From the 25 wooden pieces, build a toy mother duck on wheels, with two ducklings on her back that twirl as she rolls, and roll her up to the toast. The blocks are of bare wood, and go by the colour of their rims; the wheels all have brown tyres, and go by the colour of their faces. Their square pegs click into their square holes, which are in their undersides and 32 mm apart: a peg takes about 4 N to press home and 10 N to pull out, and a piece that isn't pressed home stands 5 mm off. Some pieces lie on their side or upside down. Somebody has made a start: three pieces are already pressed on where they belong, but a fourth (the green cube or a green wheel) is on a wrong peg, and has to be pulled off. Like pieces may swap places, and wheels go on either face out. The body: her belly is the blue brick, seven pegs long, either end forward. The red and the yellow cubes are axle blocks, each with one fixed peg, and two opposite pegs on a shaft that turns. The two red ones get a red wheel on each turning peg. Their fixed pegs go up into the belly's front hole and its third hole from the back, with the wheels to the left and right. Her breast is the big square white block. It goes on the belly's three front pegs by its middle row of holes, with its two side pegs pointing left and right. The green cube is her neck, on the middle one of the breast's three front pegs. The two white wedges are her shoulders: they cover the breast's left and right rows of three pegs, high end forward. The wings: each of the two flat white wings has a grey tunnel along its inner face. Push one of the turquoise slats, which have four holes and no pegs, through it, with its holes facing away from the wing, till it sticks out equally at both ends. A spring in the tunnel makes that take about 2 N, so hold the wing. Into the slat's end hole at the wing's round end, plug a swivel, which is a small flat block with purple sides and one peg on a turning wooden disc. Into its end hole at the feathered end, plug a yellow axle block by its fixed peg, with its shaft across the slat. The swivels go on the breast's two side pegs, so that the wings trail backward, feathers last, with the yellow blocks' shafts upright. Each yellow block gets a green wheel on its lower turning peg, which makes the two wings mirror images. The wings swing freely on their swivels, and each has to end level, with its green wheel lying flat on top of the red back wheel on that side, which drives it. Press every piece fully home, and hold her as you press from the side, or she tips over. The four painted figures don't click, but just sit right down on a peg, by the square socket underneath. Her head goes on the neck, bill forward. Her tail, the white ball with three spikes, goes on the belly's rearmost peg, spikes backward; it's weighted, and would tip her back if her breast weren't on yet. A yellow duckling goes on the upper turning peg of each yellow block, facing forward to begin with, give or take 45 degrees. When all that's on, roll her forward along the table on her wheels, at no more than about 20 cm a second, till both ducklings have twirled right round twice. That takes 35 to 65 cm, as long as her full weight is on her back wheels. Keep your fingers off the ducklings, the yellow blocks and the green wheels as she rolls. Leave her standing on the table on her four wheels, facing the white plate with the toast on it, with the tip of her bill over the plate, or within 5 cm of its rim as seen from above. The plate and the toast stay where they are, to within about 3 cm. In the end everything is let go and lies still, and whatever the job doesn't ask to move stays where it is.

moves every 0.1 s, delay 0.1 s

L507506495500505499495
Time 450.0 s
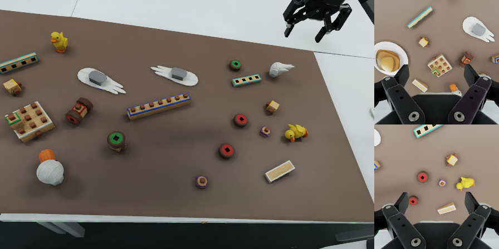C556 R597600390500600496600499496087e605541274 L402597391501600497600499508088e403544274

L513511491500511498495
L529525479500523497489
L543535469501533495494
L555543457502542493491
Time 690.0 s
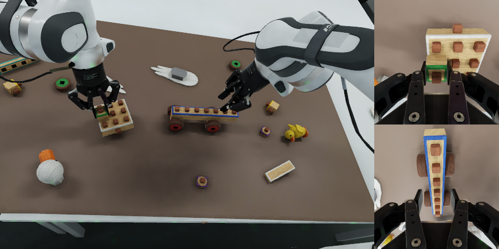C556 R554650368457590495504497400047e603539265 L465660353513596475592498538032e412543271

L499508508501500503490
L499510508501500503490
L500510509502500503490
L499511509502501503490
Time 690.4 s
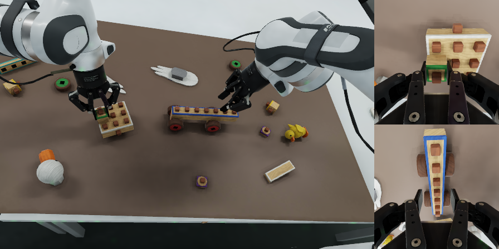C556 R554650368457590495504497400047e603539265 L465662353513596474592498539032e413544272

L499511508502501503490
L499508508502501503490
L499506507502501503490
L498504507502501503490
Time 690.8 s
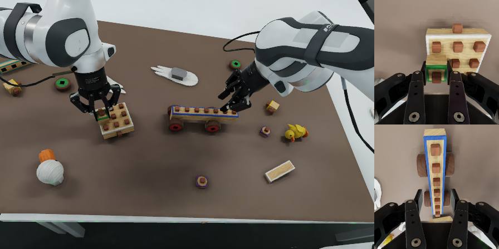C556 R554650368457590495504497400047e603539265 L466664353513595473592498539032e413544273

L498503507502501503490
L498503507502501503490
L498503507502501503490
L499502507502501503490
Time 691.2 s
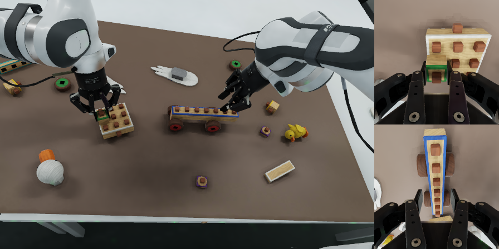C556 R554650368457590495504497400047e603539265 L465664354512596474592499538032e413544274

L500501505
L500500504
L500500503
L499500502
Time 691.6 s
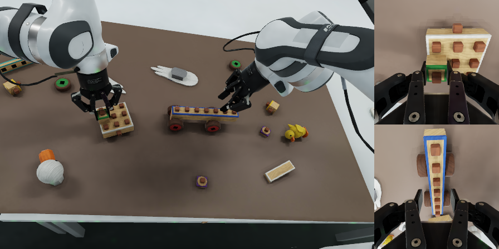C556 R554650368457590495504497400047e603539265 L466665355510596475593500538032e413545275

hold
hold
hold
hold
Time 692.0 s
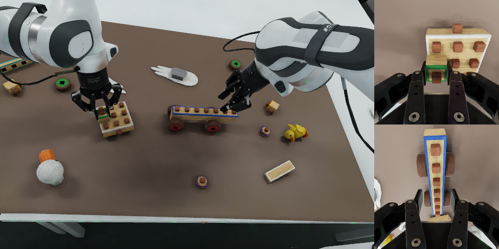C556 R554650368457590495504497400047e603539265 L465665355510596475592500538032e413545275

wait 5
L499502499
L499505499
L499507499
L499510499
L499512499
L499511500
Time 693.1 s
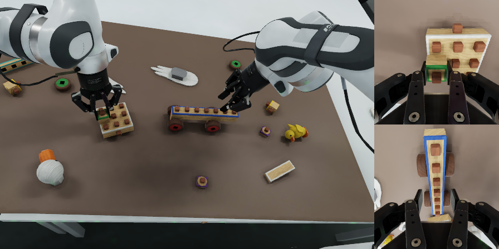C556 R554650368457590495504497400047e603539265 L465666355510596475593501538032e413545276

L499509499
L499506499
L499504499
L498503499
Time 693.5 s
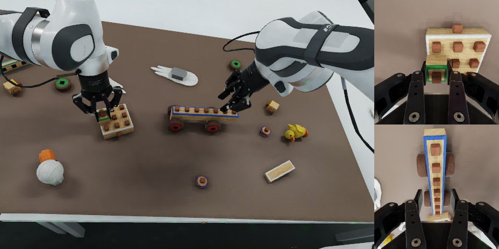C556 R554650368457590495504497400047e603539265 L465668355510596474593501538032e413546277

L498503499
L498502498
L499502498
L499501498
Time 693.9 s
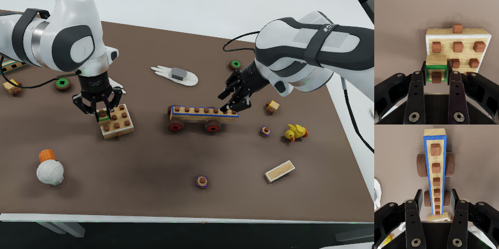C556 R554650368457590495504497400047e603539265 L465668355510596475592500538032e413546277

L499501498
L499501498
L499501498
L499501498
L499501499
L499501499
L499501499
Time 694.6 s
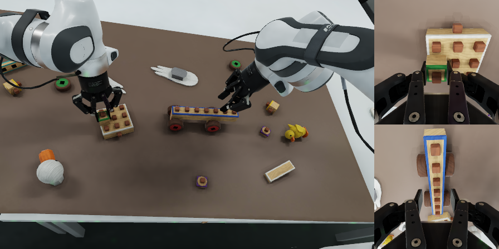C556 R554650368457590495504497400047e603539265 L465668355510596475592500538032e413545277

L499500499
L500499500
L500499500500500500516
L500499500500500500516
L500499500500500500516
L500499500500500500511
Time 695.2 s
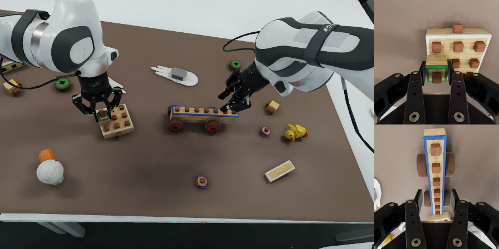C556 R554650368457590495504497400047e603539265 L465668355510596475592501538048e413545276

L500500500
L500500500
hold
L501498501
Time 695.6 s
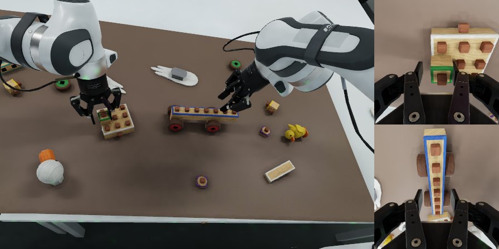C556 R554650368457590495504497400047e603539265 L464669354509596475592501538048e413545276

L501497501
L501497501
L501493502
L500489503
L499476506
L498463508
L494442507499499500506
L491427505498498499506
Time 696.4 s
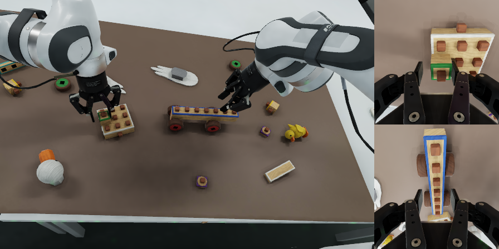C556 R554650368457590495504497400047e603539265 L464664355509597476592501538048e413544273

L479423498497495498506
L469425491497492497500
L453444479496489495500
L443461471495487493500
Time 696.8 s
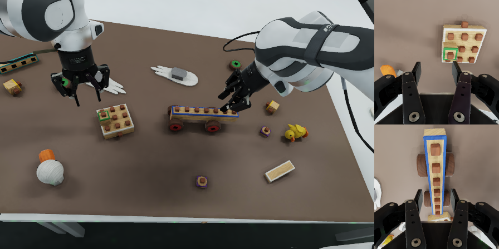C556 R554650368457590495504497400047e603539265 L454644355509597476590503544054e410542263

L433478463494486491500
L428488458493485491500
L427492456494485490500
L429491457494485490500
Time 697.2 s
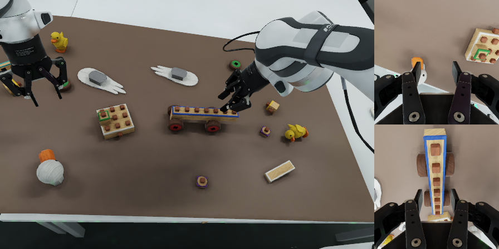C556 R554650368457590495504497400047e603539265 L429641345516595472583503556054e407540250

L431490458495485490500
L432489459496485490500
L431489461496485491500
L428489461496485492500
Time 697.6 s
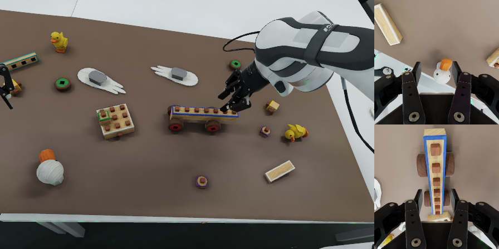C556 R554650368457590495504497400047e603539265 L405641333528592471572500569054e405540241

L431499465496487493500
L436508468496488494500
L453531476496491495500
L466550483495492496500
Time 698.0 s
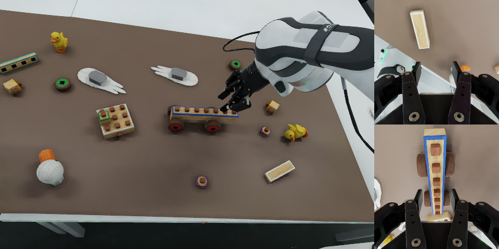C556 R554650368457590495504497400047e603539265 L384644322537589473561498579054e403540239

L478561492495495497500
L484564497495496497500
L490549501496498498500
L493533503497499498500
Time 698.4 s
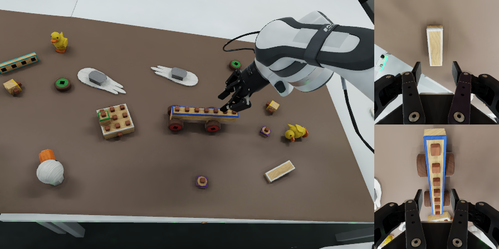C556 R554650368457590495504497400047e603539265 L379663318540587472556501583054e400540245

L498520504
L502513504
L504509504
L506507504502499498500
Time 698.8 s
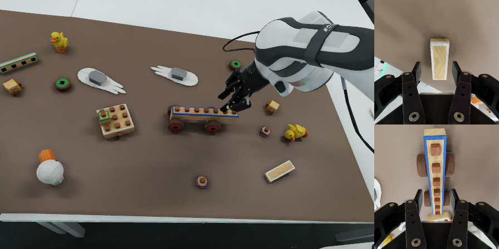C556 R554650368457590495504497400047e603539265 L379670316540587470557503582054e398540251

L505504506502499497500
L504501508502499497500
L503498510502499497500
L503497510502498497500
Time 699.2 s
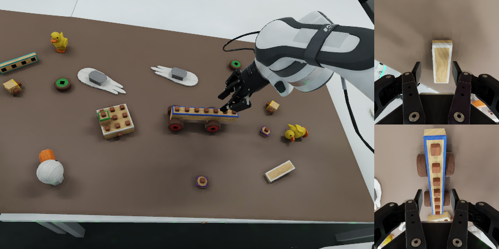C556 R554650368457590495504497400047e603539265 L379671315539587470557503582054e398540251

L503497510502498497500
L503497510501498497500
L502497510
L501497508
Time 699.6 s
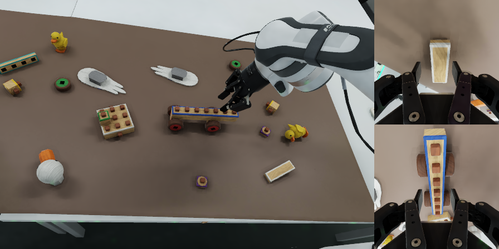C556 R554650368457590495504497400047e603539265 L380671316541587471556501583054e398540251

L500498506
L499499503
hold
hold
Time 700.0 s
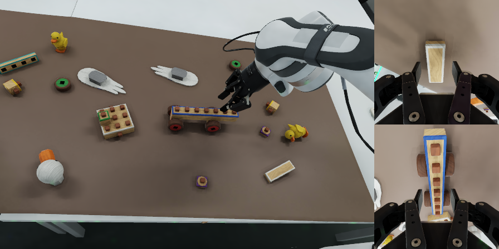C556 R554650368457590495504497400047e603539265 L380671318542587472555500583054e398540252

hold
L501498499
L501498499
hold
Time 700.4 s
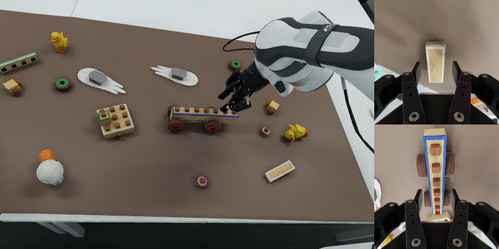C556 R554650368457590495504497400047e603539265 L380671318542586471555501583054e398540253

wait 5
L503504498501501501500
L504507497
L504510496
L504512495
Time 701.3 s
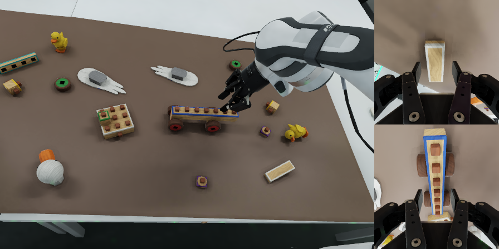C556 R554650368457590495504497400047e603539265 L381671318542586470556501583054e398540253

L504514495
L504515496
L503513497
L502512498
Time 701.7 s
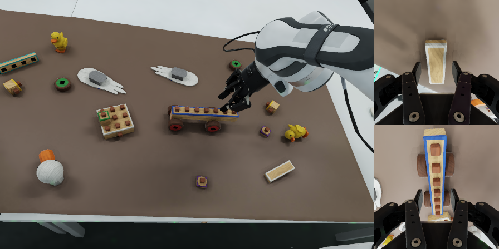C556 R554650368457590495504497400047e603539265 L382673316542586470556501583054e398540253

L502512498
L501511499
L501510500
L500508500
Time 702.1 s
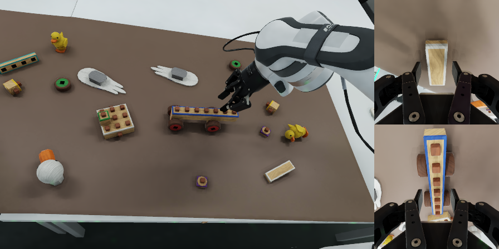C556 R554650368457590495504497400047e603539265 L382674316542586470556501583054e398540253

L500508500
L500508500
L500507500
L501505500501500501460
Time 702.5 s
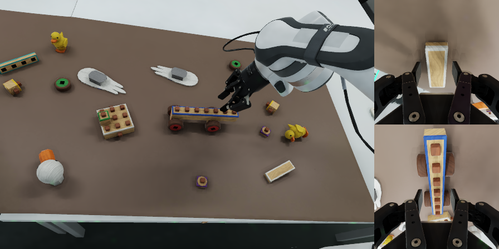C556 R554650368457590495504497400047e603539265 L382675316542586471556500583054e398540253

L501502500501500500460
L501500501501500500460
L500499501501500500462
L500499500500500500469
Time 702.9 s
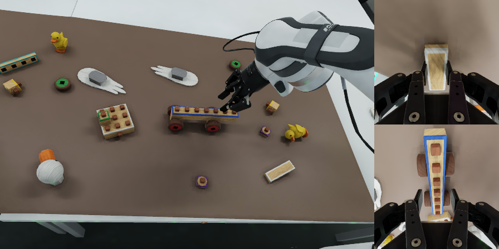C556 R554650368457590495504497400047e603539265 L382676316542586472556500583032e398540253

L500499500500500500469
L500499500500500500469
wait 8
L500495500
L500492500
L506480502502503501490
L513468504503506501490
L528452508505513502490
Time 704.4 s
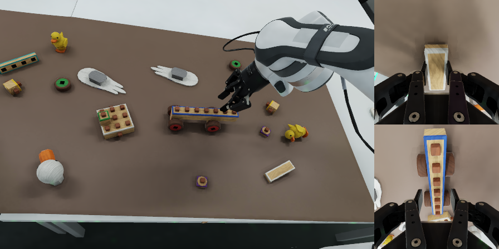C556 R554650368457590495504497400047e603539265 L383674317541587472558499582032e399540250

L540440510507519503490
L550434513509525505490
L556432513510528506490
L560442514511535507490
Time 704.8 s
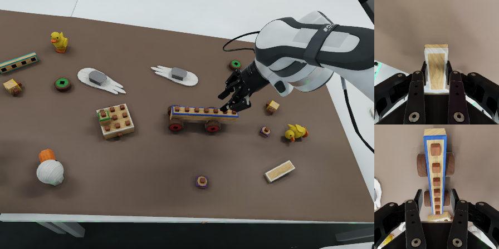C556 R554650368457590495504497400047e603539265 L397658322533590472574494567032e403540240

L562452515511540507490
L565470518509551508490
L567483520507559510490
L568493523504564512490
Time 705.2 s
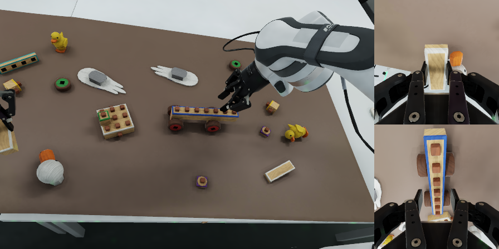C556 R554650368457590495504497400047e603539265 L420646328515595474596492525032e406541233

L568498529501567513490
L569501535497568513490
L570504540493568514490
L571508541490561514490
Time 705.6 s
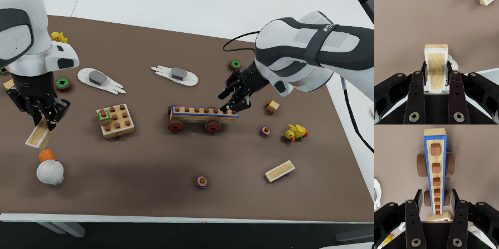C556 R554650368457590495504497400047e603539265 L443645333486596477590503457032e409541245

L573510542488555514490
L572515542487545513490
L571519543488538512490
L560519539490528510490
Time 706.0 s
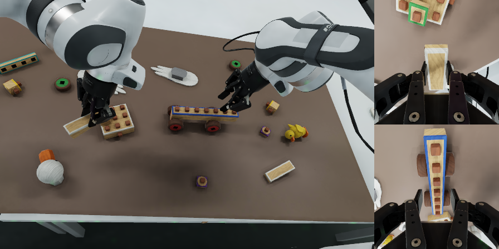C556 R554650368457590495504497400047e603539265 L466648341465592480556503417032e417544267

L550517536492522509490
L529513529495514507490
L514508523498509506490
L501508517501505506490
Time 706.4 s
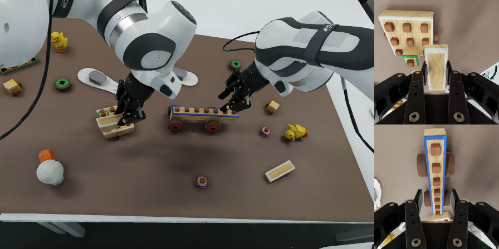C556 R554650368457590495504497400047e603539265 L480655347459589479542497409032e425551284

L495509513502503506490
L493509511503503506490
L494509511503503505490
L494507511503503505490
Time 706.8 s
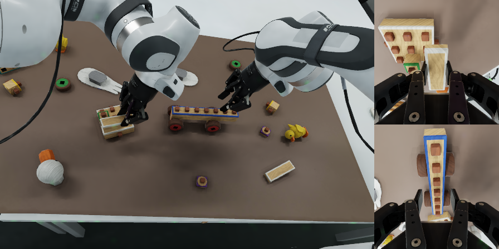C556 R554650368457590495504497400047e603539265 L480658348458588478541496409032e427553287

L495505511504502504490
L495503511504502504490
L495502512504502504490
L495502512504502504490
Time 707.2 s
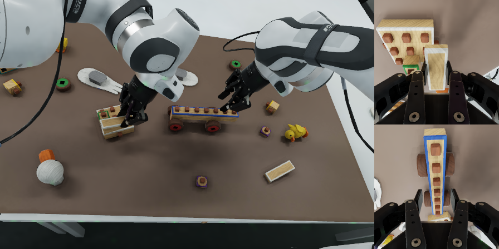C556 R554650368457590495504497400047e603539265 L480658348458588477541496409032e427554287

L495502512504502504490
L497502509504502504490
L499501507503501503490
L501501504
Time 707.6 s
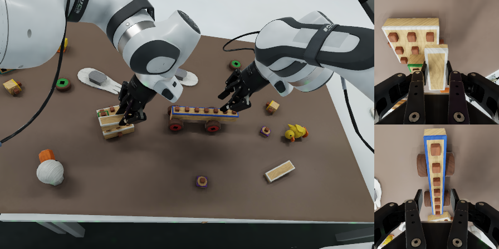C556 R554650368457590495504497400047e603539265 L479659350455587481538500408032e428554288

L501500503
hold
hold
hold
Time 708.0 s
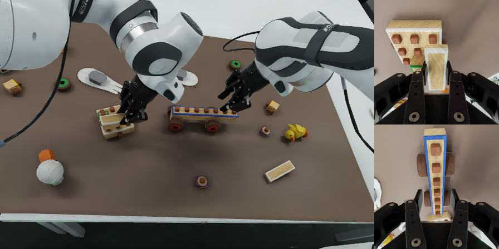C556 R554650368457590495504497400047e603539265 L479659351454587482539501408032e428555288

L499499499
L499499498
L499499498
L499499498
L499499498
L499499498
L499499498
L499499499
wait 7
L499501500
L498503501499500499490
L498507501
L498511501
L498513501
L498516501
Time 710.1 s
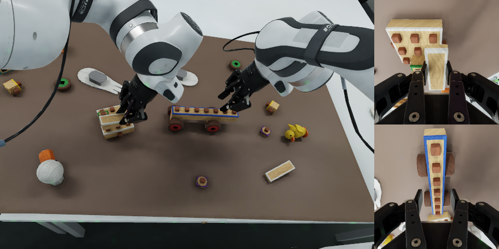C556 R554650368457590495504497400047e603539265 L479660350454587481539501408032e428555289

L498517502
L499516503
L499514505
L498513506
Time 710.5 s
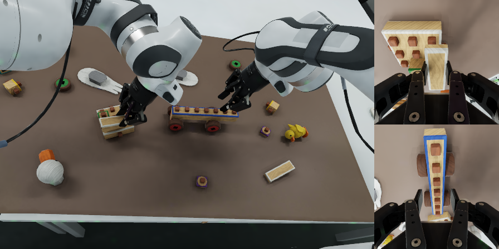C556 R554650368457590495504497400047e603539265 L479662350453586480539500408032e429556290

L498511506
L498509506
L499508505
L499507504
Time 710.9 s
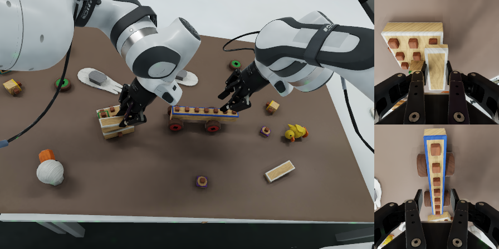C556 R554650368457590495504497400047e603539265 L478663351453586480539500408032e429556290

L499507504
L499507504
L499507503
L498505502
L499503501
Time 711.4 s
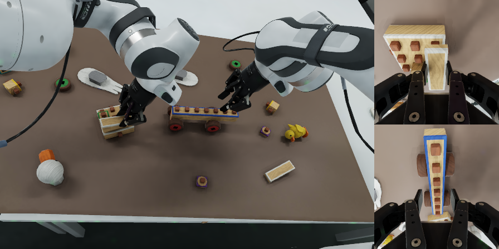C556 R554650368457590495504497400047e603539265 L478665352454587481539500408032e429556290

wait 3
L501501500
L501503500
L501506500
L501508499
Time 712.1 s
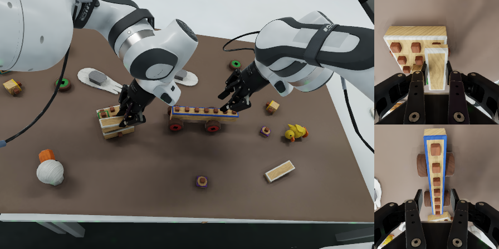C556 R554650368457590495504497400047e603539265 L478665352455587481539500408032e429556291

L501506499
L501504499
L501502499
hold
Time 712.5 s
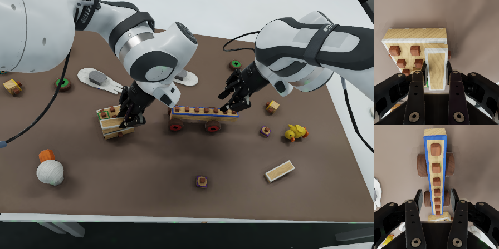C556 R554650368457590495504497400047e603539265 L478667352455587481539500408032e429557291

hold
L501504500
L501508500
L502514499
L503519499500499499490
L504524499
L504529499499499498490
L505533499
L505535499
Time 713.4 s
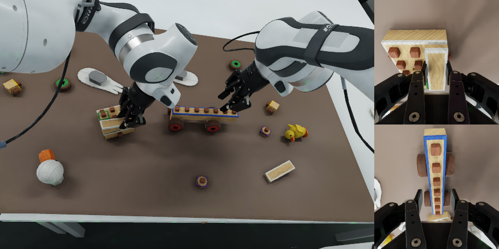C556 R554650368457590495504497400047e603539265 L478668352455587481538500408032e429557291

L506536499499499497490
L500500500500500500490
hold
L500499500
hold
L500503500
L501507499499499500490
L502513499
L502519499499499499490
L504525499
L505531499499499498490
L505536498498498498490
L506540498498498497490
L506543498498498497490
L507543498498498497490
L507546498498498497490
L507549498498498497490
L508552498498498496490
L508555498498498496490
L508555498498498496490
L508555498498498496490
L508555498498498496490
L508555498498498496490
L508555498498498496490
L508555498498498496490
L508555498498498496490
L508555498498498496490
L508555498498498496490
L507548498498498497490
L506541499498499497490
L505534499499499498490
L504528499
L503521499
L502514499499500499490
L501507500
L500500500500500500490
L500500500500500500514
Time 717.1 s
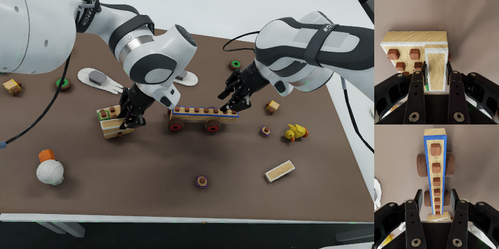C556 R554650368457590495504497400047e603539265 L478669352455587482538500408032e429557291

L500500500500500500508
L500500500500500500508
hold
hold
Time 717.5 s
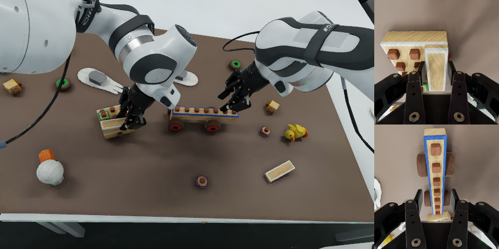C556 R554650368457590495504497400047e603539265 L478669352455587482538500408039e429557291

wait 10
R508496501501500499500 L502496501
R516492502501500498500 L504492501
R535481503501500495500 L509480503
R551471503501500492500 L514468504
R566461502501500489500 L528458500498506498508
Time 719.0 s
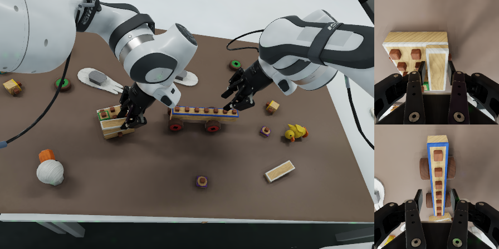C556 R560648369459591495504497400047e604539264 L480666353455588482538501408039e429557291

R573454501502501487500 L540453494496512495508
R575452499502501487500 L559456484492522490514
R575453498502502486500 L572462476489529487507
R572456498501502486500 L579470471487537484506
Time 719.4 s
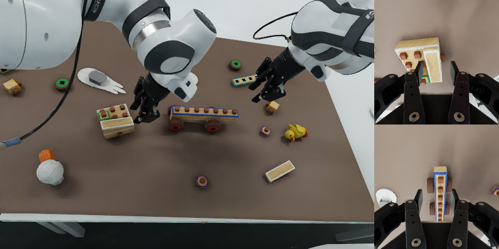C556 R582636372469595497505498400047e606538260 L494655352459591489520497402053e432557290

R569458499501502487500 L582477469486543482500
R555466499501502489500 L581486471486551479500
R543473499501502491500 L579493474487557477500
R527483497501501493500 L576497476489563477500
